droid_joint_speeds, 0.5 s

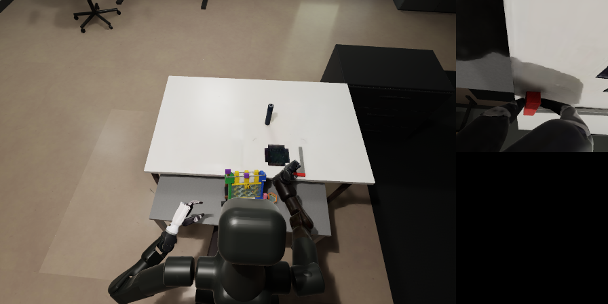R joints -48 -16 29 38 -107 6 55, 573 -311 9, 3 -64 -77, 99 10 -5, 17, tips -10 89 172, -11 128 185, -17 88 124, -37 96 123, -56 103 119. L joints 12 51 -23 -32 7 -11 26, 281 184 178, 37 -91 -21, 77 16 62, 45, tips -11 88 166, -12 156 169, 6 108 114, 22 106 114, 43 109 112. Camera -90 49 1281, 53 3 -85, 6 -100 1

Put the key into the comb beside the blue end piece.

[0.23, -0.29, 0.04, -0.49, 0.16, -0.35, -0.27, 1.00, 0.000, 0.000, 0.000, 0.000, 0.000, 0.000, 0.000, 0.000, 0.000, 0.000, 0.000, 0.000, 0.000, 0.000, 0.000, 0.00, 0.00, 0.00, 0.00, 0.00, 0.00, 0.00, 0.51, 0.000, 0.000, 0.000, 0.000, 0.000, 0.000, 0.000, 0.000, 0.000, 0.000, 0.000, 0.000, 0.000, 0.000, 0.000]
